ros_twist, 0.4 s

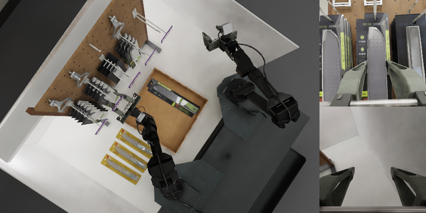R 288 -433 272, 75 -35 -56, -48 -87 -9, 68. L 468 96 356, 88 0 48, 0 -100 -1, 38. Camera 251 54 1436, 3 -4 -100, -82 -57 0

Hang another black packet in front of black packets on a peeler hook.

right_twist: {linear: {x: 0.000, y: 0.000, z: 0.000}, angular: {x: 0.00, y: 0.00, z: 0.00}}
right_gripper: {position: 0.069}
left_twist: {linear: {x: 0.001, y: 0.000, z: 0.001}, angular: {x: 0.00, y: 0.00, z: 0.00}}
left_gripper: {position: 0.000}
